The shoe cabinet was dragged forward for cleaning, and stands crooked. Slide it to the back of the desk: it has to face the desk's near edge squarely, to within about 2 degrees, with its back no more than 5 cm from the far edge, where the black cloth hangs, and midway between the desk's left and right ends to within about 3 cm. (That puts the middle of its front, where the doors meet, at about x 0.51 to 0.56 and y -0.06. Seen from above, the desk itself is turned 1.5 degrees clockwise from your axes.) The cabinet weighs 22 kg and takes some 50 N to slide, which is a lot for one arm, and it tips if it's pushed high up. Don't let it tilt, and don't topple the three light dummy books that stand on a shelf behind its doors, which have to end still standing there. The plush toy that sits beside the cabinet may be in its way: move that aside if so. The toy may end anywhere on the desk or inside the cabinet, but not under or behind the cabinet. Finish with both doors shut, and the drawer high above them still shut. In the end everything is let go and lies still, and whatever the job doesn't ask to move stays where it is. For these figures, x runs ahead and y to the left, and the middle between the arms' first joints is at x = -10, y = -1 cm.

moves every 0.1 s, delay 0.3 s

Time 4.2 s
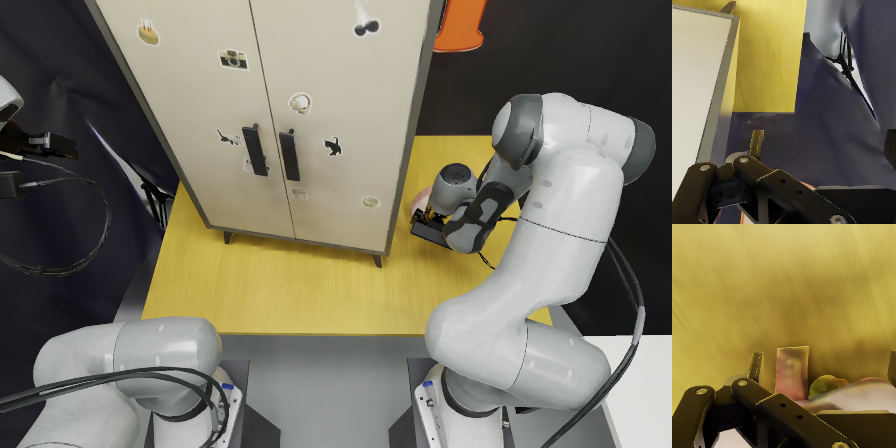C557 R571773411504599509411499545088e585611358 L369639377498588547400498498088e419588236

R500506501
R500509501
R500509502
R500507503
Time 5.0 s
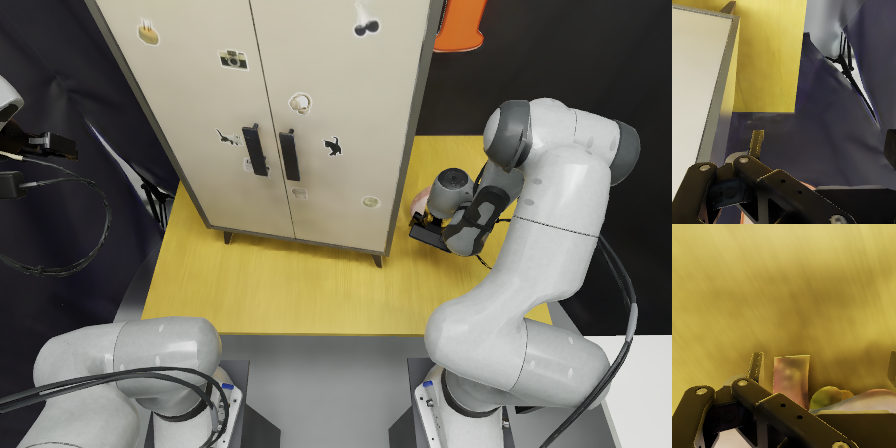C557 R571778411504599509411499545088e584616361 L369639377498588547400498498088e419588236

R503501506
R506501511
R507501512
R505501510
R504500509
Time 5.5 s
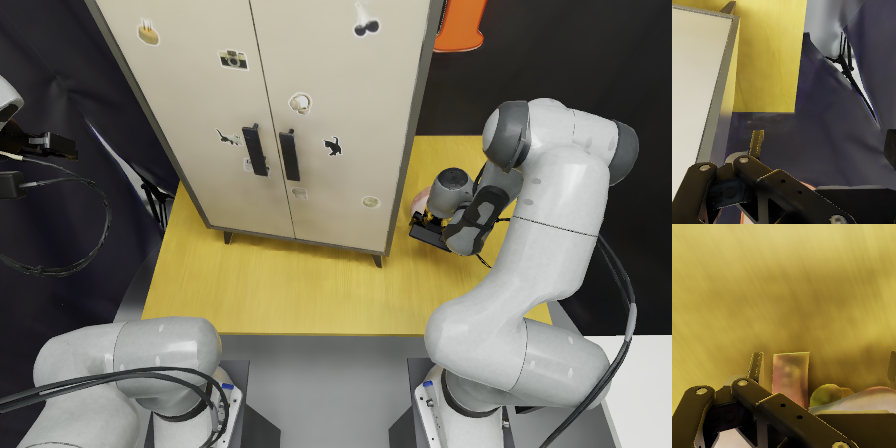C557 R572778414504599510411499545088e584617361 L369639377498588547400498498088e419588236

R504500510
R505500510501503501500
R505501510501507502500
R506501511500510502500
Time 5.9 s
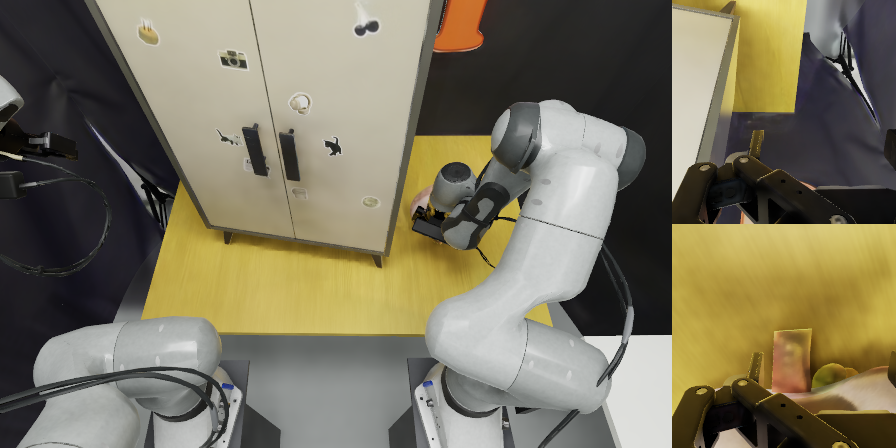C557 R574778418504599510411499545088e588618361 L369639377498588547400498498088e419588236

R508501514500511501500
R509500515500511501500
R509501513500512501500
R511501512500512502500
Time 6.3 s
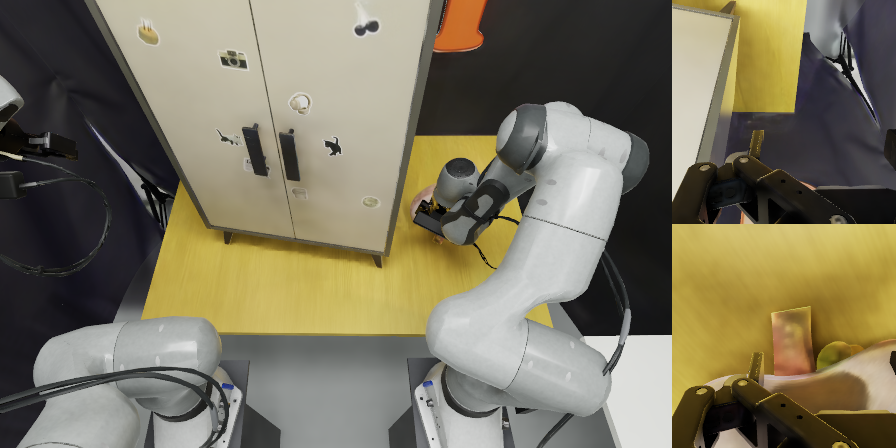C557 R577778423504599511418497557088e590620360 L369639377498588547400498498088e419588236

R512501513500511501500
R512501512500511501500
R511501512500512501500
R511500511500512502500
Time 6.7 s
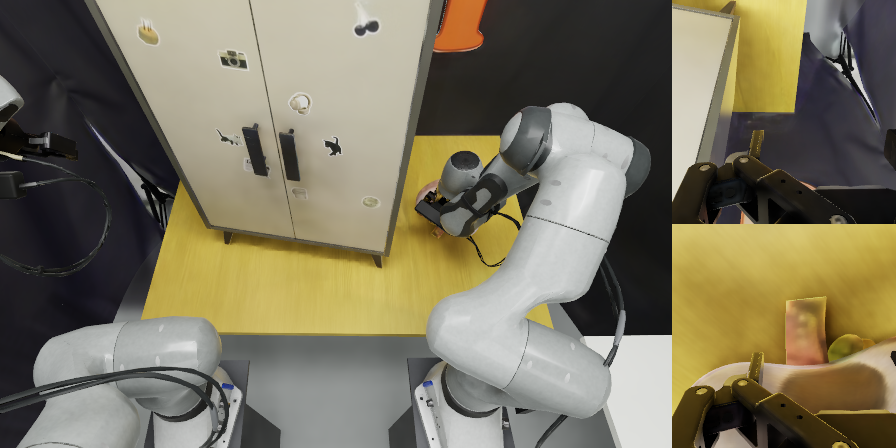C557 R582778428504599511429495570088e592622360 L369639377498588547400498498088e419588236

R513501510500511502500
R514501509500511502500
R514501509500512502500
R514500508499512501500
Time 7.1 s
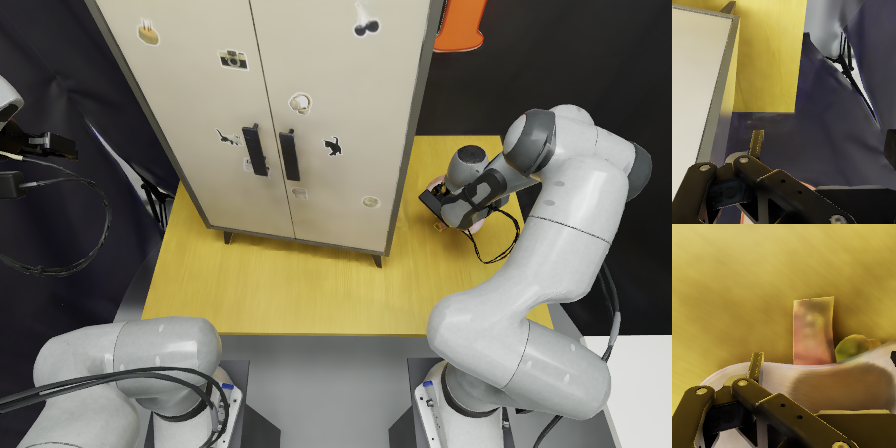C557 R587778433504599511443493582088e594624360 L369639377498588547400498498088e419588236

R514500508499511501500
R511501506500509501500
R509501504500508502500
R505501501500504501500
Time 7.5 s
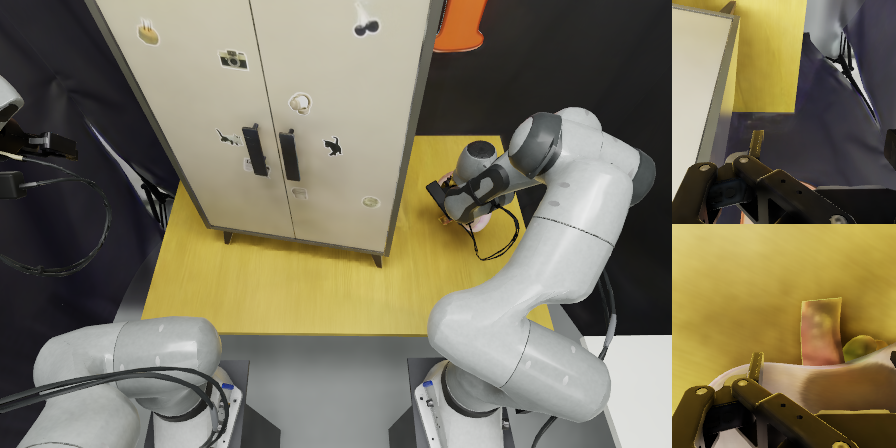C557 R594778437504599510459493591088e597625360 L369639377498588547400498498088e419588236

R502500501
R495499498
R493499497
R492498496
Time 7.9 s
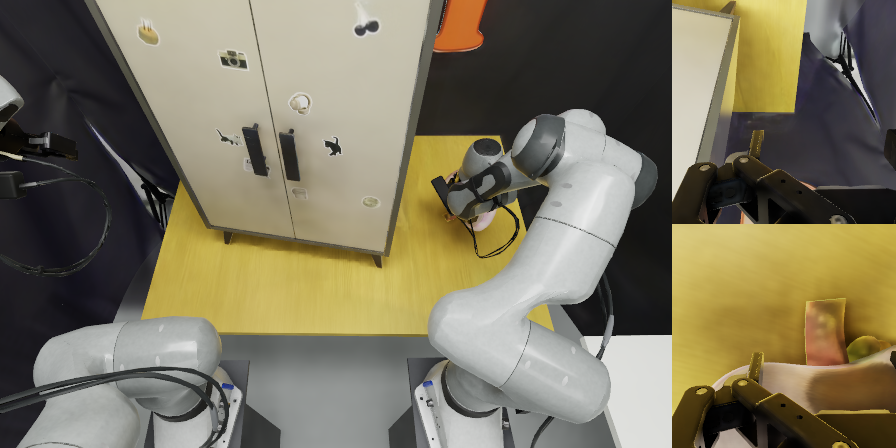C557 R596778438504599510465492593088e597626360 L369639377498588547400498498088e419588236

R494497497
R494497496
R494498496
R495498497
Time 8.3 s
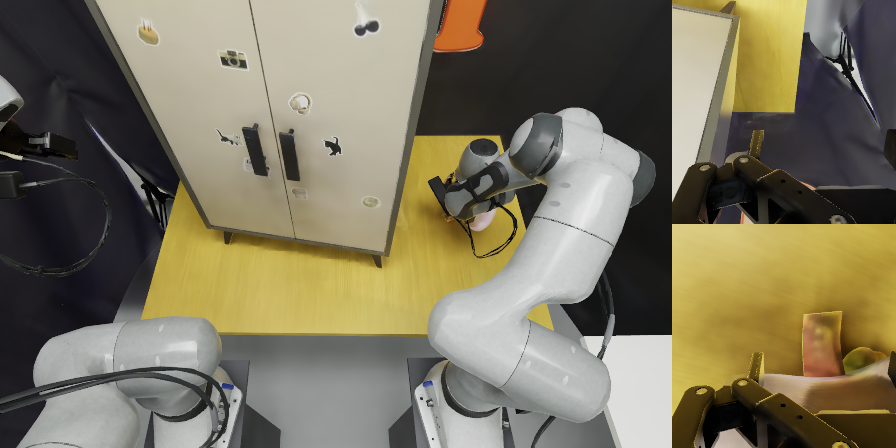C557 R593777437504599510465492593088e596625360 L369639377498588547400498498088e419588236

R498499499
hold
hold
hold
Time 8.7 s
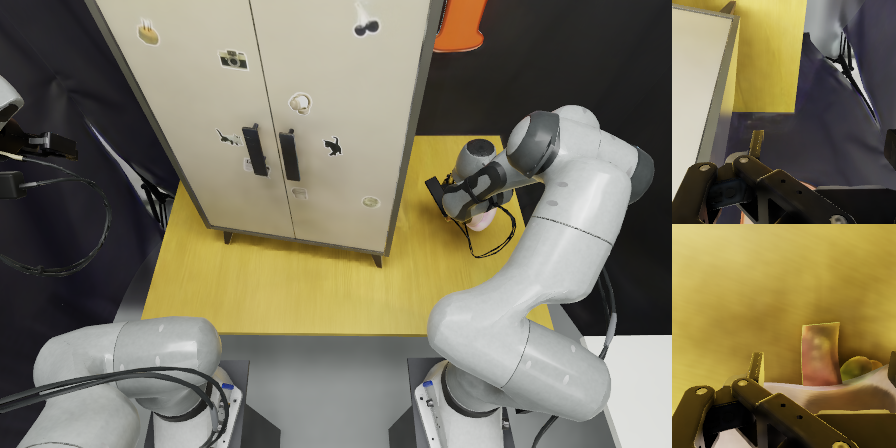C557 R591777436504599510465492593088e595624360 L369639377498588547400498498088e419588236

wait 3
R499494498500500500460 L501504502503502498460
R498489497500500500460 L503508504506504496460
R496481496500499500460 L505513506510507491460
R495477495500498500460 L506515507511509488460
R495475492499497500460 L506515508511510487460
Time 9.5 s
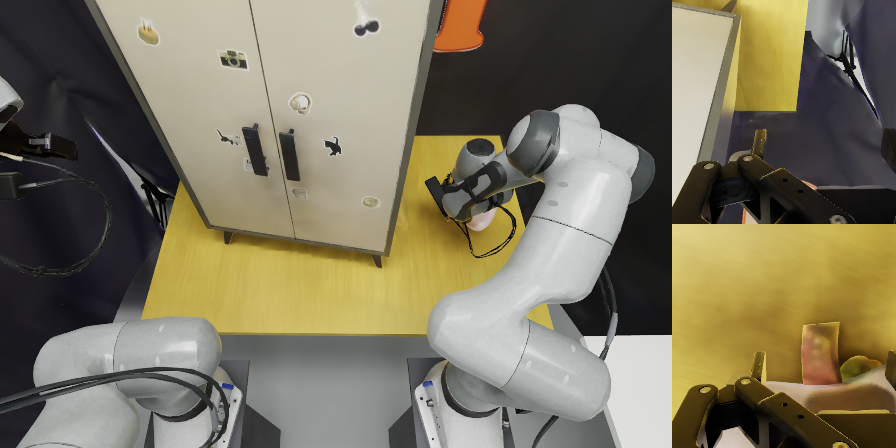C557 R591775436504599510465492593075e595622359 L369640377501586550400501501074e417589235

R497476491499496500460 L506514509509510487460
R497477491499496500460 L507513509507510486460
R498478491500495500465 L505513509505510485466
R499477490499494500475 L506512508503510484476
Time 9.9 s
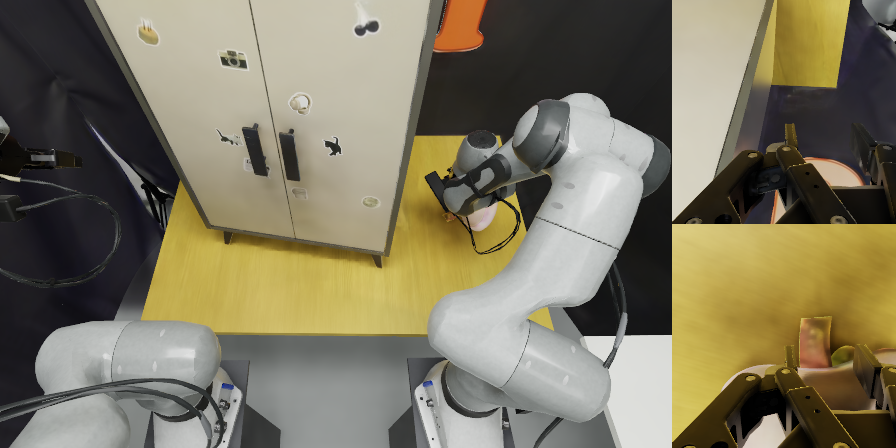C557 R589765434504599510461492592035e594613355 L372647380524576560403518516034e405594233

R500477489499493500485 L505512508502510484486
R500477489499493500495 L505512508501511485500
R500477489500492500500 L504512508499511485500
R500478488499492500500 L504512508497511486500
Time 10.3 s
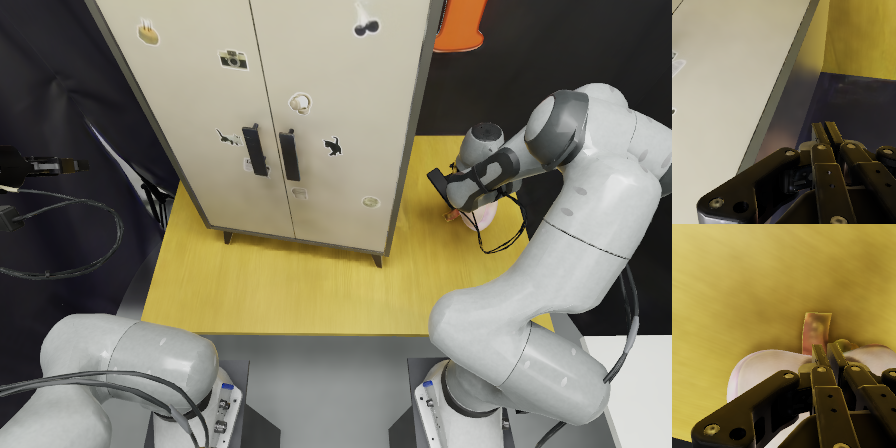C557 R589755430505599510453493588000e594605350 L375653383549564559413538531000e390597236

R502479488499492500500 L504512508497511486500
R502481489499492500500 L505512508496511486500
R502482489499492500500 L505512508495512487500
R501483489499492500500 L504511508493512488500
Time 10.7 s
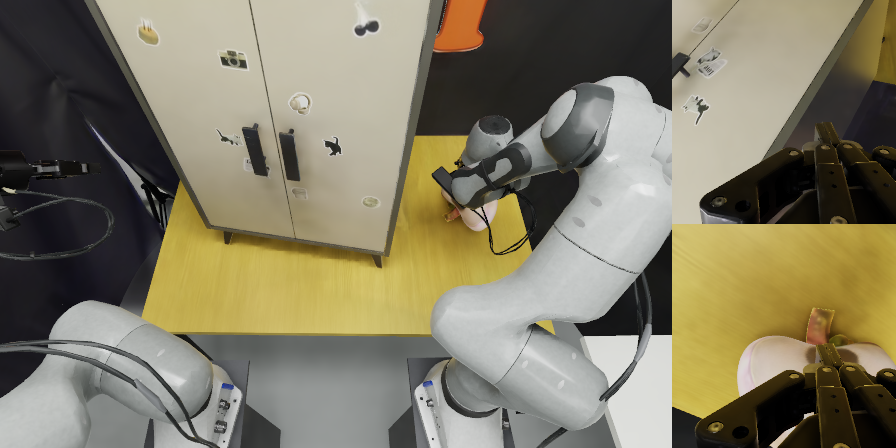C557 R590746426504599510442494581000e595597343 L378658386571553547429557542000e375600246

R502482490500492500500 L504510509492512488500
R502483489500491500500 L504511508491512489500
R503484489499491500500 L505511508491512489500
R502488492499494500500 L505510508491512490500
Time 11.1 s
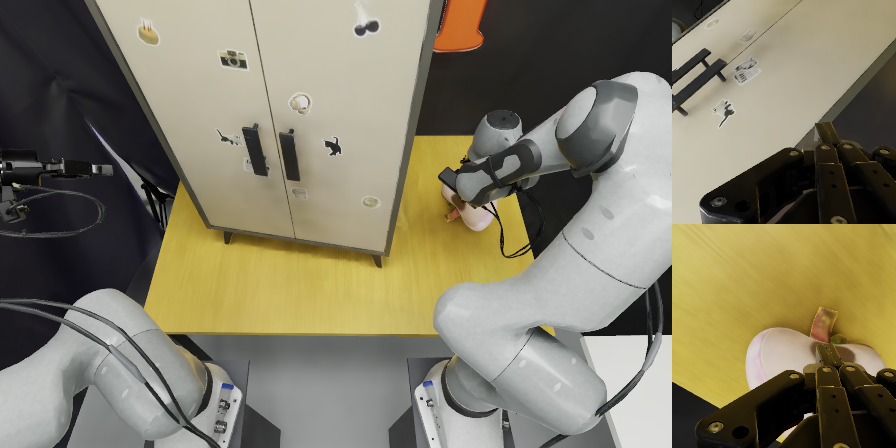C557 R591738422504599511433495574000e595591336 L381663389586542529449573546000e362604260

R501490495499496500500 L505511508490512490500
R499496497 L505511508489512492500
R500498498 L505511508489512493500
L506511508489513494500
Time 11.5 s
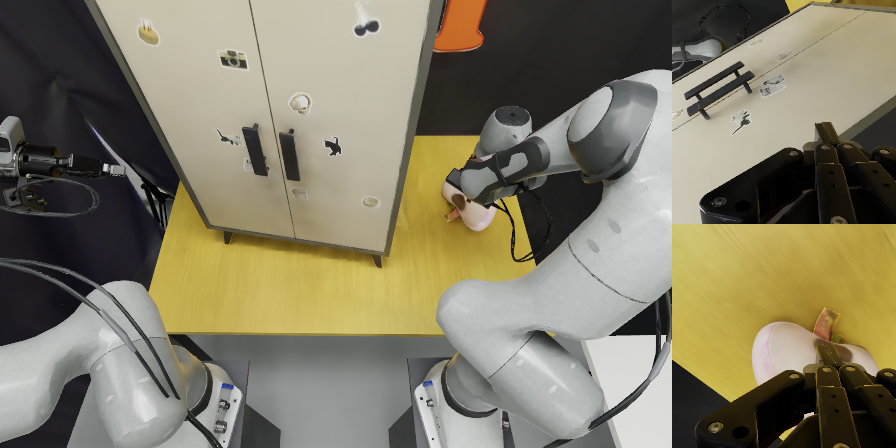C557 R592733418504599511426496567000e594588331 L385668392595530507470586542000e353611277

L506512508488513494500
L507512510488513495500
L507511510488513496500
L508511509488513497500
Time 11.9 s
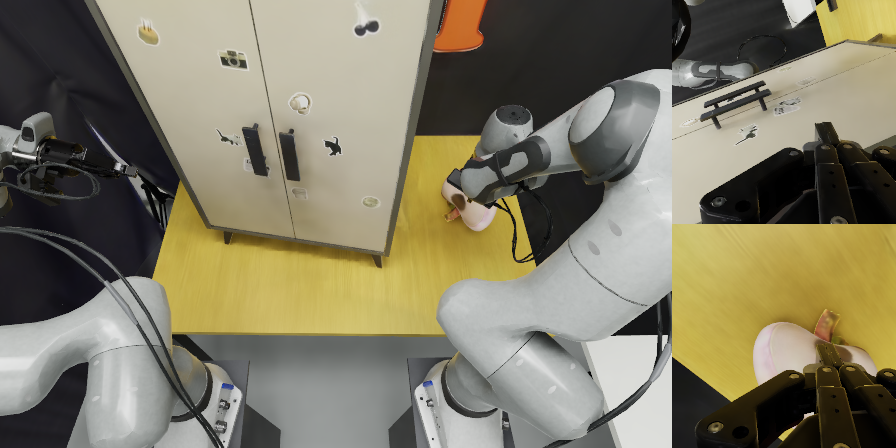C557 R592733418504599510425496566000e594587330 L389672395597520484486594530000e348620296

L509512510488513497500
L511511510489512498500
L510509509492509499500
L507506507494507500500
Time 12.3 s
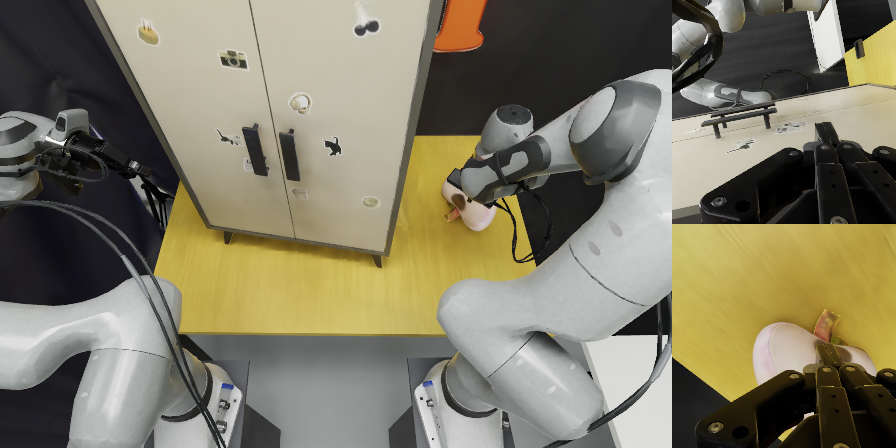C557 R592733418504599510425496566000e594587330 L394677398592510463495599514000e348630314

L504505504495505500500
L505504504497503500500
L506504504
L504502502499501501500
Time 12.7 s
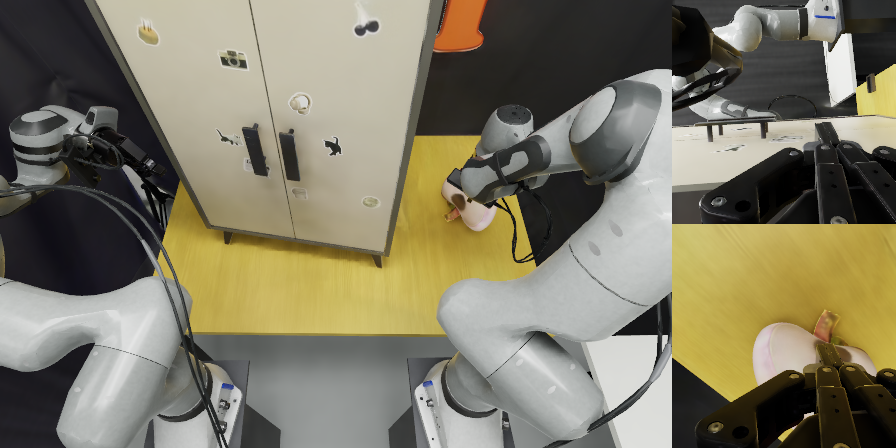C557 R592733418503599510425496566000e594587330 L398680401588504452497600504000e351637326

L504502502
L506503503499502500500
L506503503
L502502502
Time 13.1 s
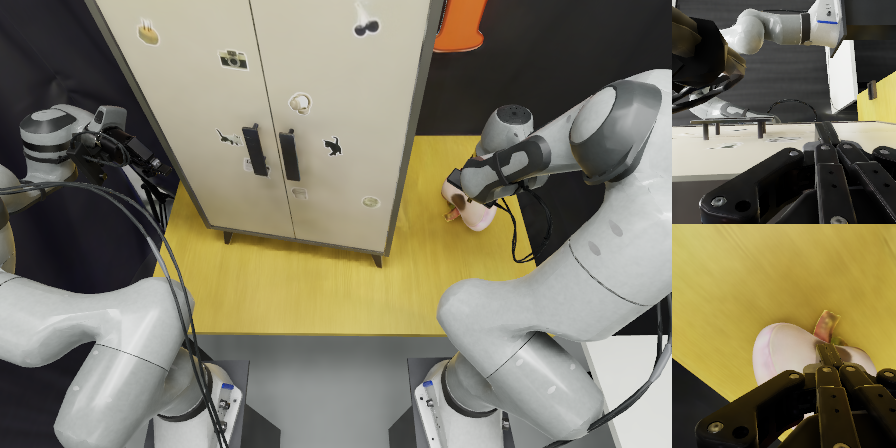C557 R592733418503599510425496566000e594587330 L400681402587504450497600503000e352639329

hold
L498500499
hold
hold
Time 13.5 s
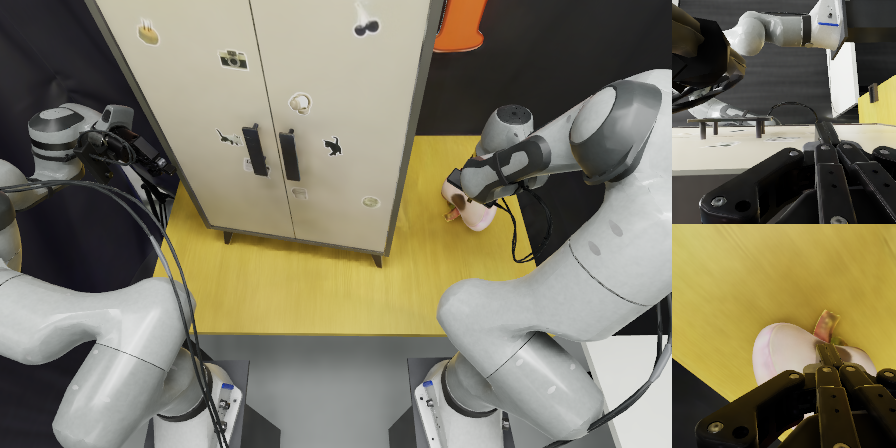C557 R592733418503599510425496566000e594587330 L402681403586503449497600502000e353640330

hold
hold
hold
hold
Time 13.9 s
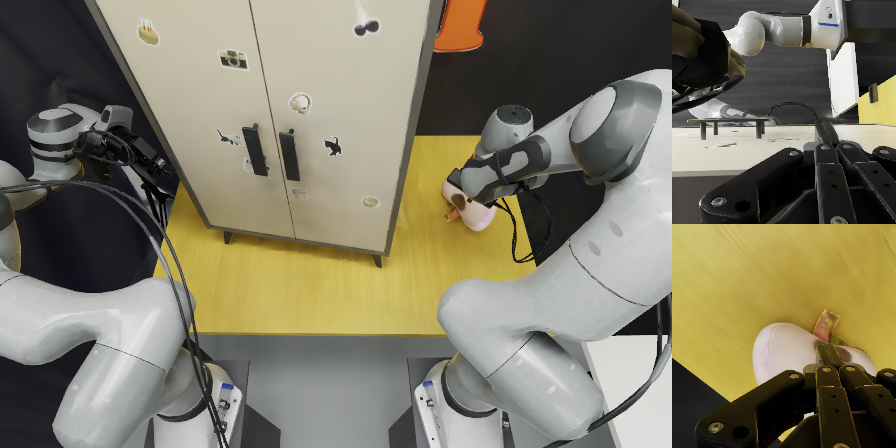C557 R592733418503599510425496566000e594587330 L402682403586503449497600502000e353640330

R500501499e499500500
R501502495498499500500e499499500
R502504489496499500500e497498500
R503505483495499500500e495497499
R503505478493498500500e493496498
R503505472491498501500e492495498
R502505469490498502500e491495498
R500506464490498504500e490494497
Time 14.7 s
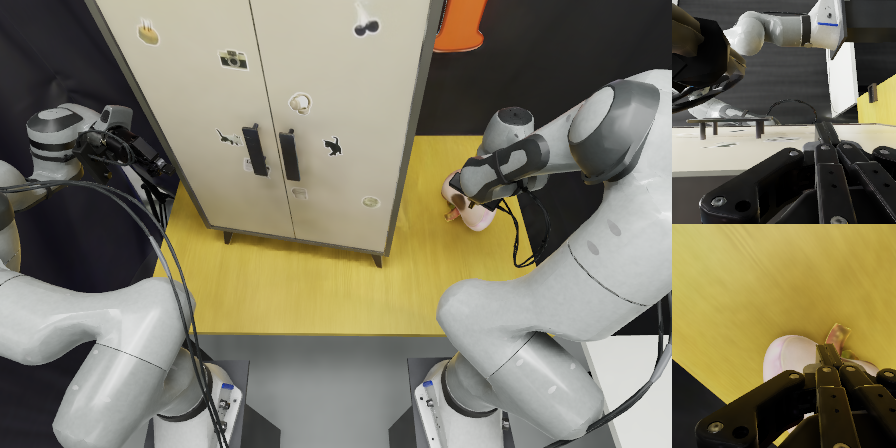C557 R593735411503600502424501565000e593586330 L402682403586503449497600502000e353640330

R498505460489498505500e490493496
R495502458488497507500e489493496
R491500456488497509500e488493495
R486498455489498511500e487492495
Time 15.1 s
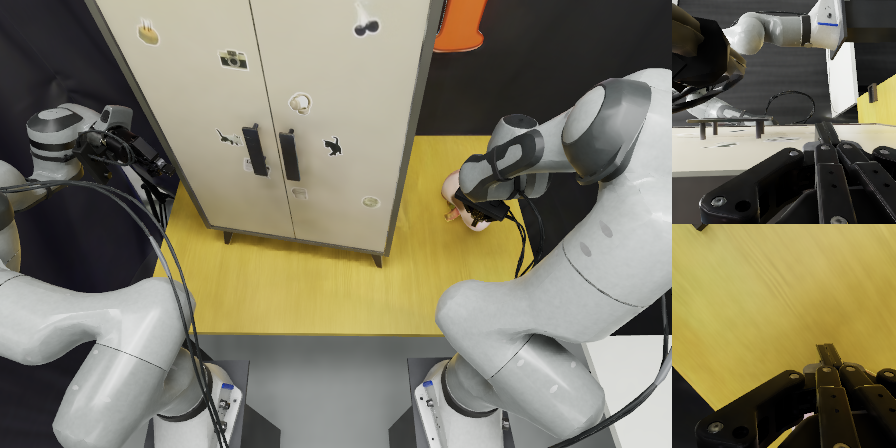C557 R593738396497599486421506562000e590584329 L402682403586503449497600502000e353640330

R482496455490498513500e487492494
R477492457491498515500e487492493
R473489460493499517500e488492492
R468487463495500519500e488492491
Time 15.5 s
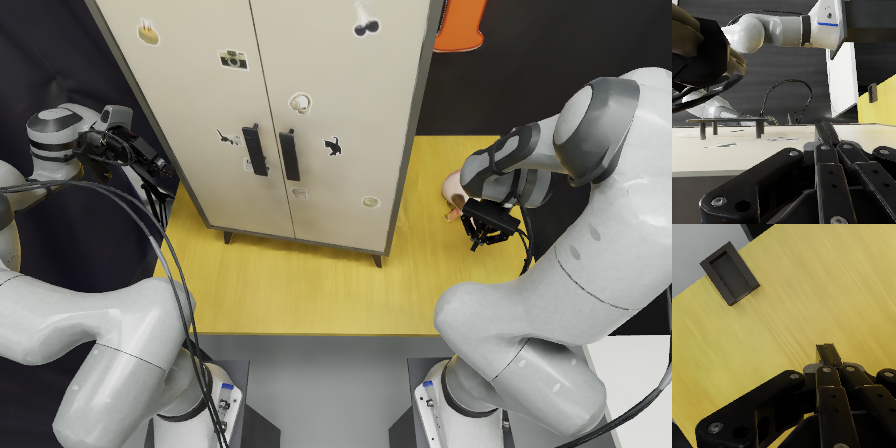C557 R587738376482593468418503557000e586582327 L402682403586503449497600502000e353640330

R464484467497500521500e488492491
R460481473500501522500e487492491
R459478480503502523500e487492489
R458476486506504523500e488492488
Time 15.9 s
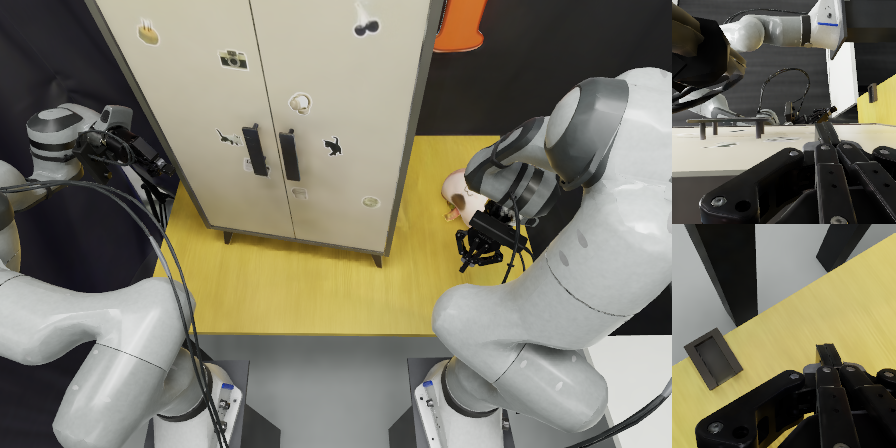C557 R573733360456581460419484556000e582579324 L402682403586503449497600502000e353640330

R458474494509505523500e490493488
R458472499512506522500e490493487
R460470505514507521500e490493487
R464469510515507520500e490494488
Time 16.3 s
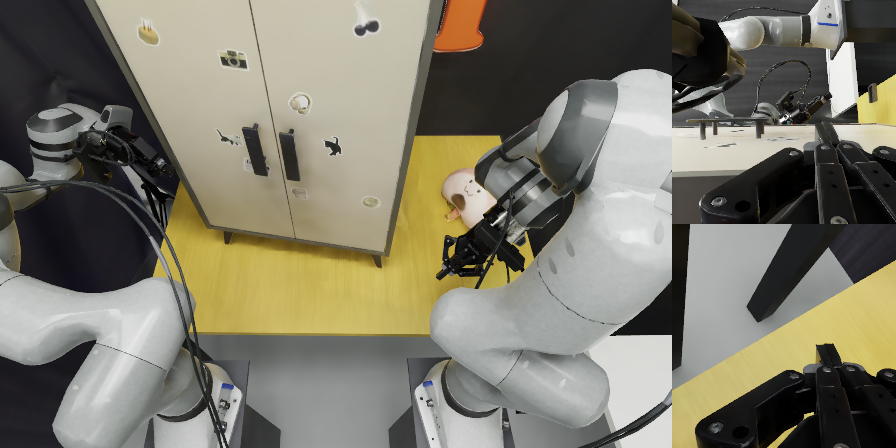C557 R554722354429563469433452557000e578576320 L402682403586503449497600502000e353640330

R468468514517508518500e492495489
R472468517518509517500e492495488
R477468518518510515500e493495487
R482469520518510513500e494496489
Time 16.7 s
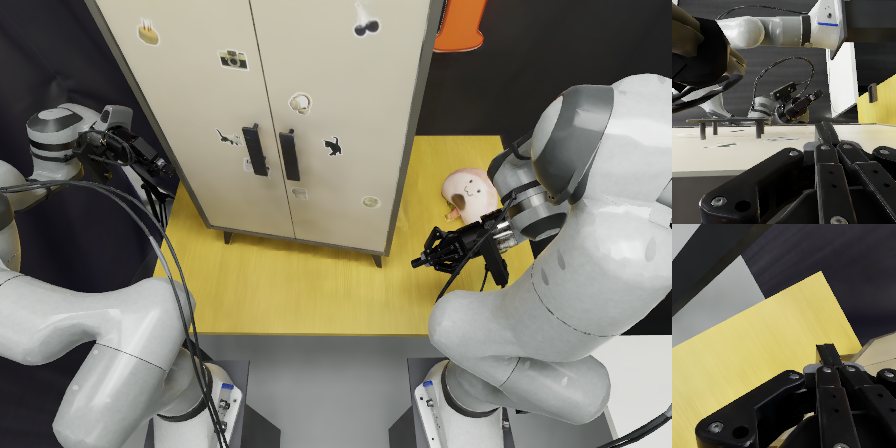C557 R538709359410542489458422547000e575574316 L402682403586503449497600502000e353640330

R486470520518510511500e494496489
R489472518517510509500e494496489
R492475517515509508500e495497491
R495478515513508506500e496498492
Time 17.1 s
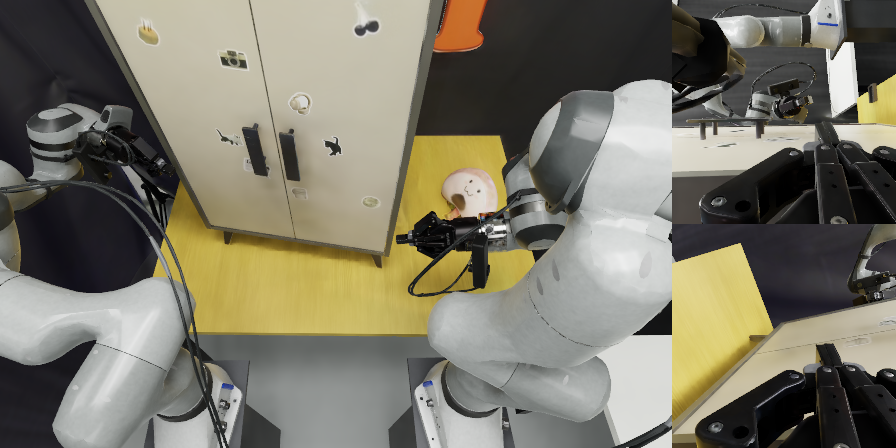C557 R530695368403522512482405527000e573572312 L402682403586503449497600502000e353640330

R497481513511507505500e497498493
R498485509509506503500e497498492
R499490505506505502500e498498494
R499495502503503501500e499499496
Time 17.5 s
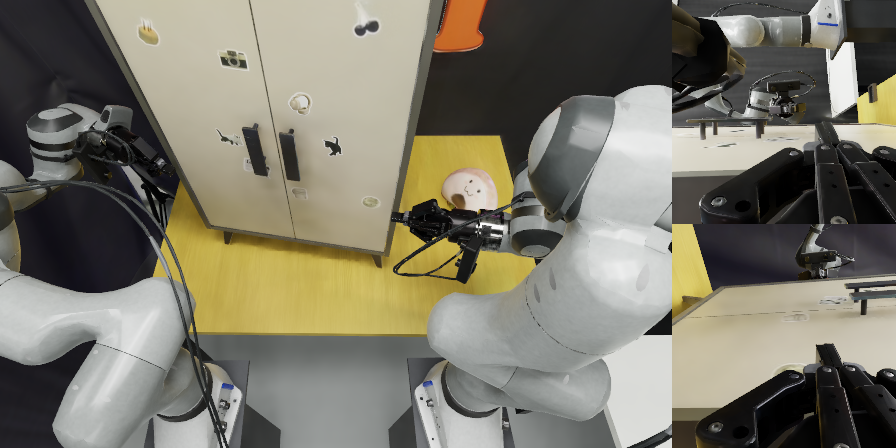C557 R528684376404507528494400507000e571572309 L402682403586503449497600502000e353640330

R499498500e500499498
hold
hold
hold
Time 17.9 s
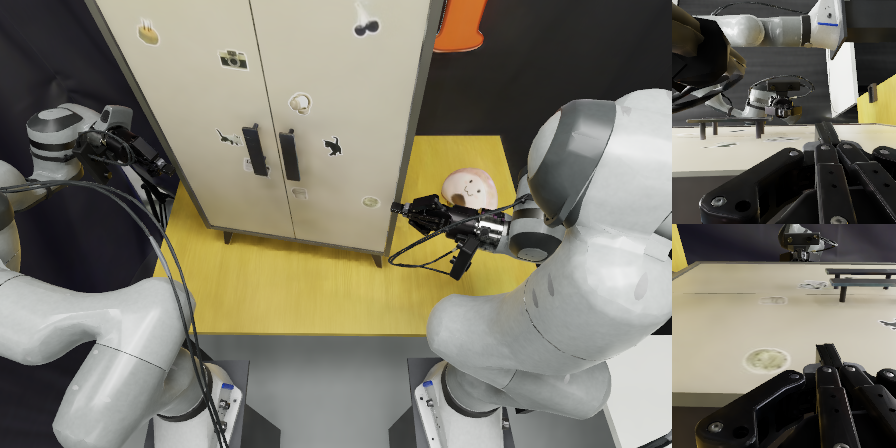C557 R527681377405503533497400501000e571571307 L402682403586503449497600502000e353640330

hold
R500500502 L500500504
R499500506 L501500507
R499500511 L501501508
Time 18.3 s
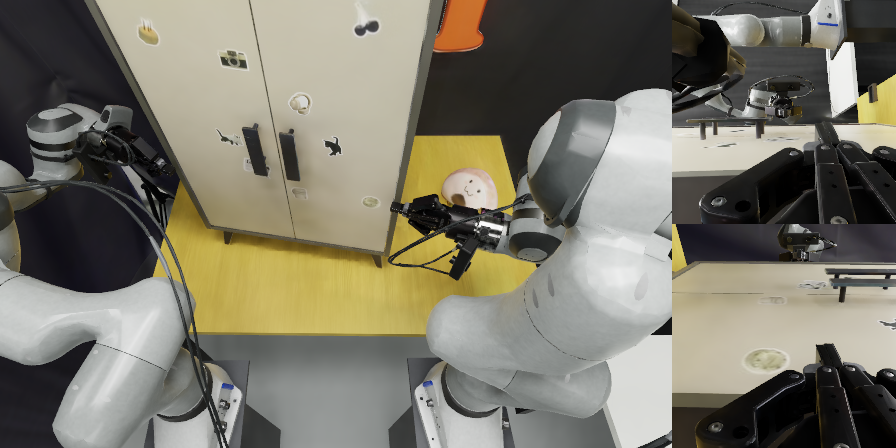C557 R527681377406503533497400501000e571571308 L402682403586503449497600502000e353640330

R497501514 L501501507
R497501512 L500500505
R498501510499499500500 L502500506
R499500507 L504500507
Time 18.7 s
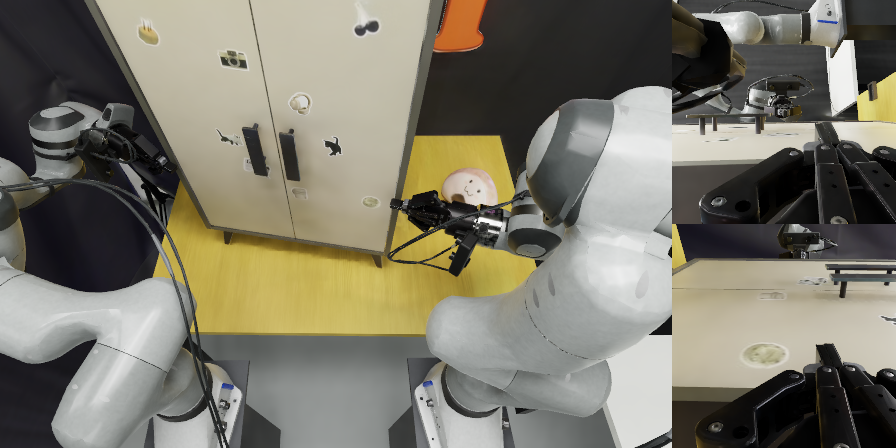C557 R527681381406504533497400501000e571571309 L402682405586503449497600502000e354641332

R499501508 L506500509
R499501505 L508500511
R502500506 L510500513
R504499508 L512500515
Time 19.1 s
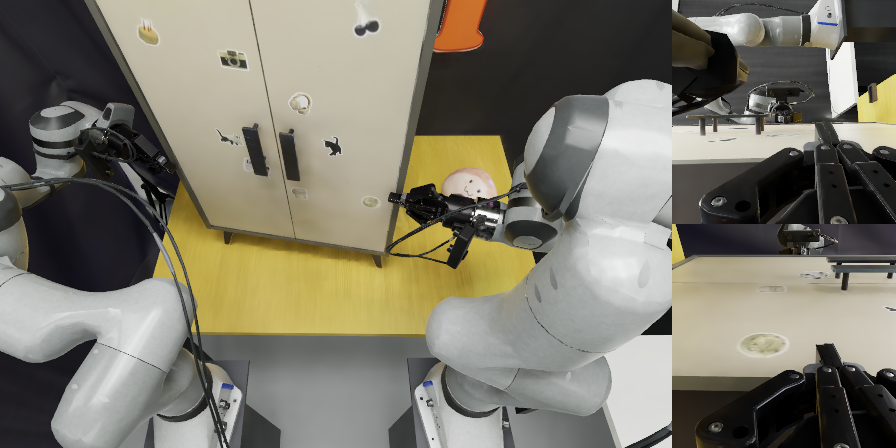C557 R526681384405504531497400502000e571572311 L402682405586503448497600502000e354642333

R506499510 L513500516
R507498512 L514500518
R507498514 L516500519
R509497516 L517499521
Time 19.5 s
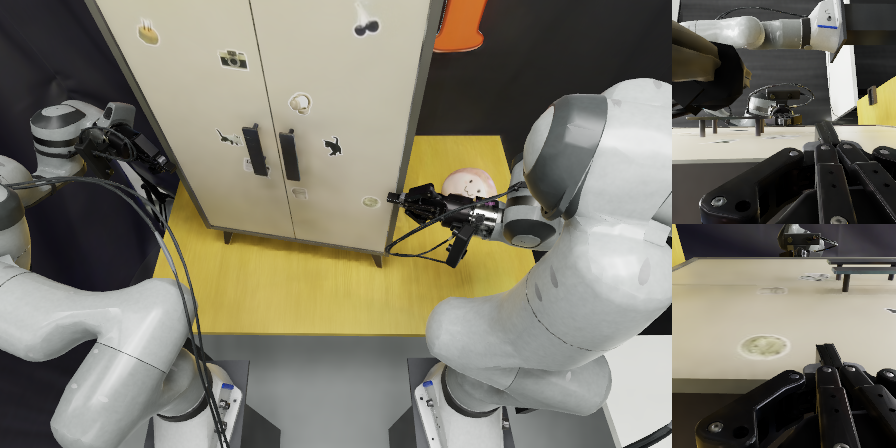C557 R526681384405504530496400502000e571572312 L402682405585503447497600501000e355642333

R510497517 L519499522500497500500
R511497518 L520499523500496500500e507503511
R512497520500503500500 L521499524500496500500
R513497521500504500500 L526498531501495500500e510502514
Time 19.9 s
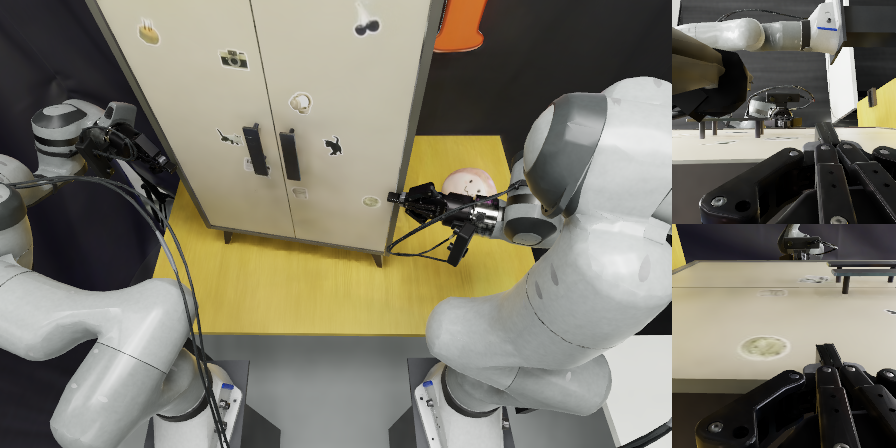C557 R526681384404504529496400502000e572572312 L402682405585503447497600501000e355642333

R500500500500500500500 L500500500500500500500
R500500500 L500500500500500500500
R497501496 L503499497
R497501497 L495500495
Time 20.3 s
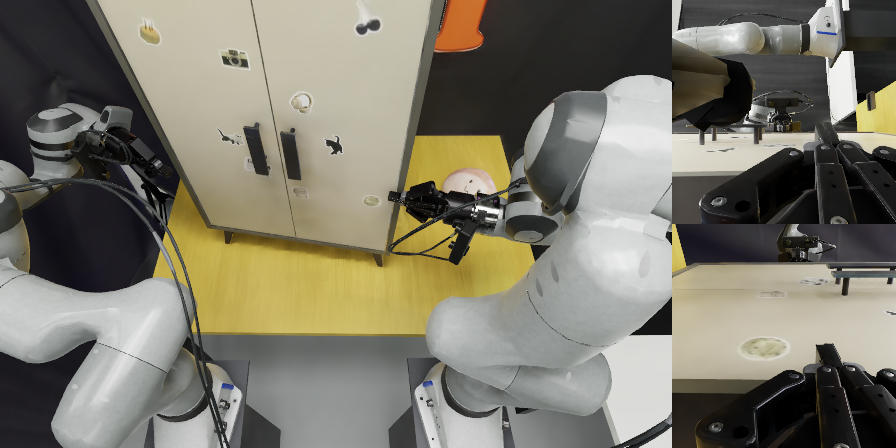C557 R527681385404504528497400502000e572573313 L399683404586503448497600501000e354643332

R498500498 L495500499
hold
L502501500
hold
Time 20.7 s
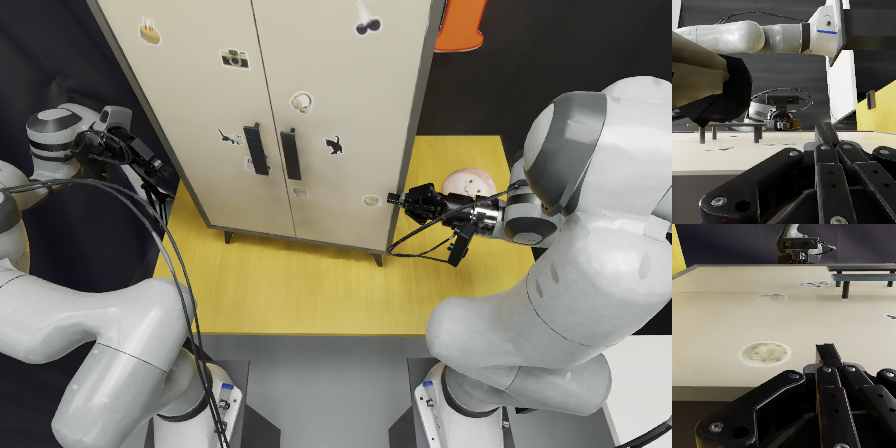C557 R526681384404504528497400502000e572573313 L399683403585503447497600501000e354643332

L497500499
hold
hold
hold
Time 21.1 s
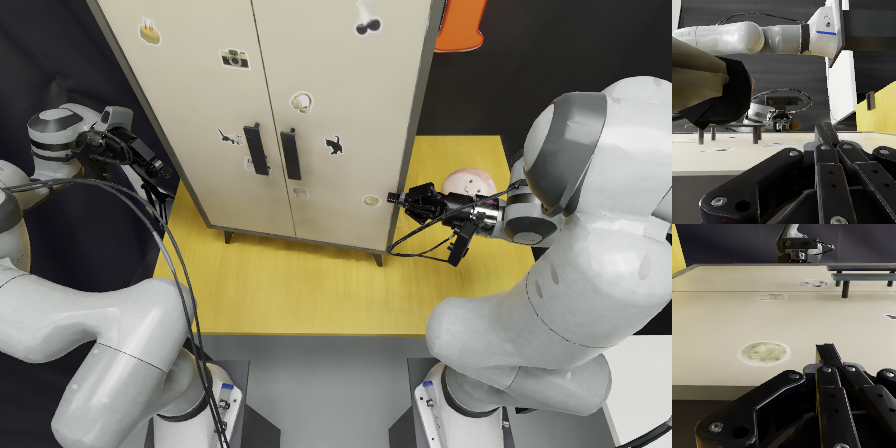C557 R526681384404504528497400502000e572573312 L399683403584503447497600501000e354643332

hold
hold
hold
hold
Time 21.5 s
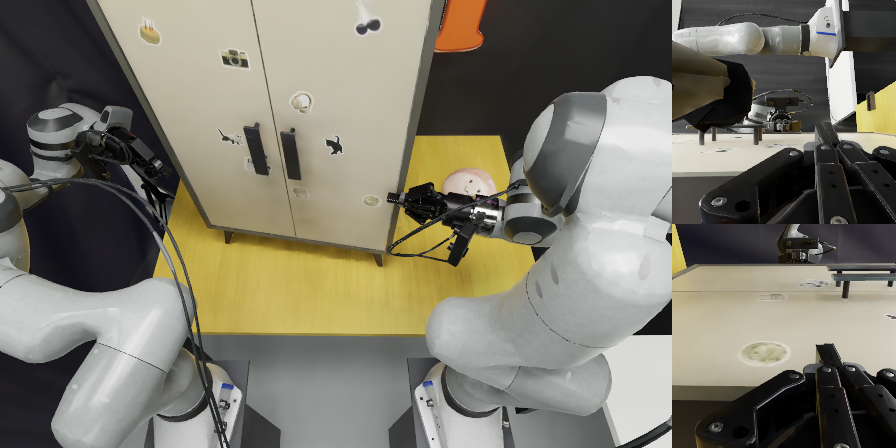C557 R526681384404504528497400502000e572573312 L400683403584503447497600501000e354643332

L501499502
L502499503
R500499500 L504498505500498500500
L505498507501497500500
L505497506
L504498505501498500500
R500500499 L504499505
R500499499 L503500502
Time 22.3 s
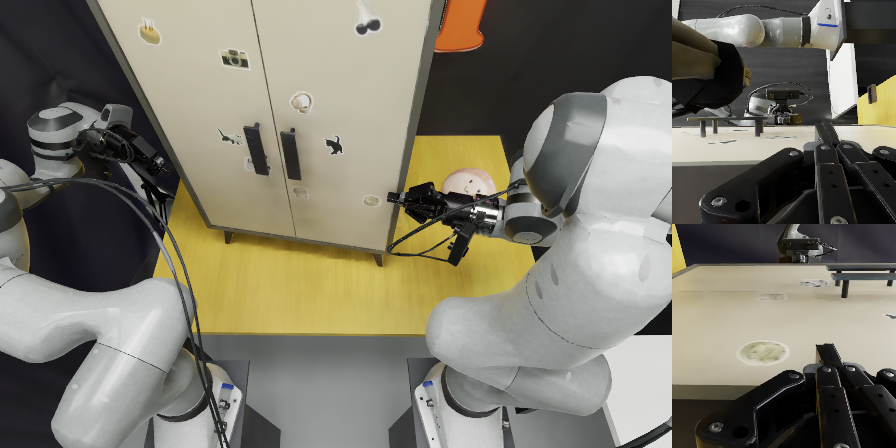C557 R526681384404504528496400502000e571572312 L401682405586503449497600502000e354642332

R501499503500502500500 L504500504
R502499506501504500500 L506500506
R502500505501503500500 L508500508
R501500504 L509500510
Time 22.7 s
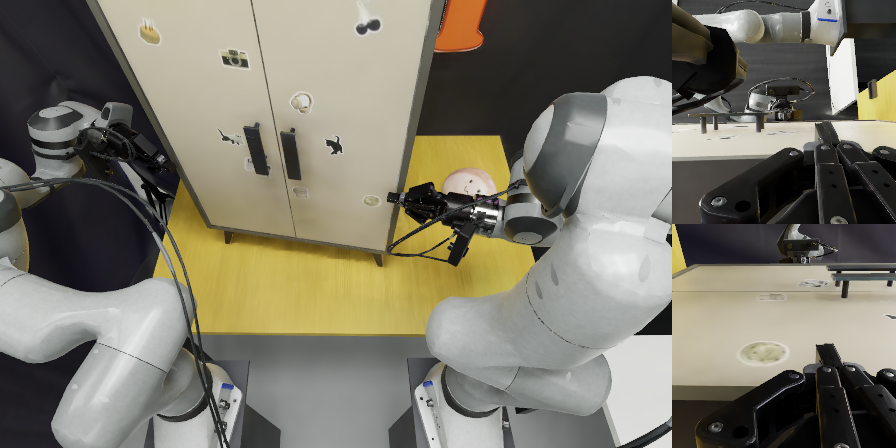C557 R526681384404504529497400502000e571572312 L402682406586503450498600502000e354642332

R503499506 L510501512
R504499508 L511501514
R505498510 L513501515
R506498512 L514501517
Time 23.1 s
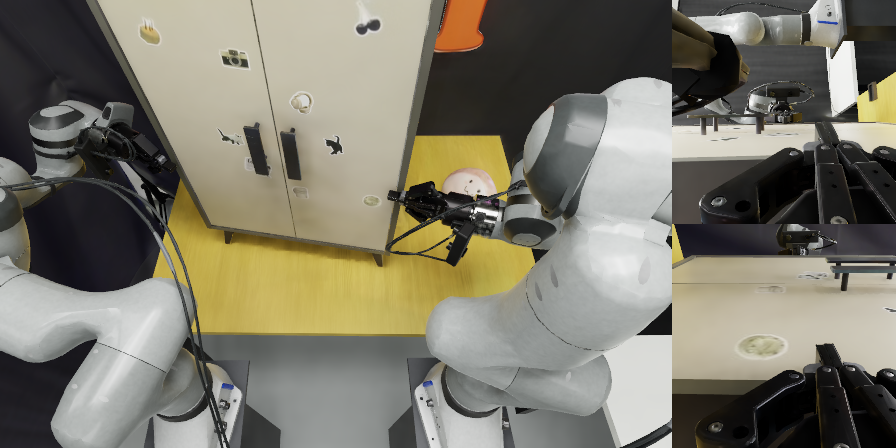C557 R526681385405504531497400501000e571572312 L402682406586503449497600502000e354642333

R508498514 L516501518
R509497516 L517501519500497500500
R510497517 L519501521500497500500
R511496519500503500500 L520500523500496500500e507503510
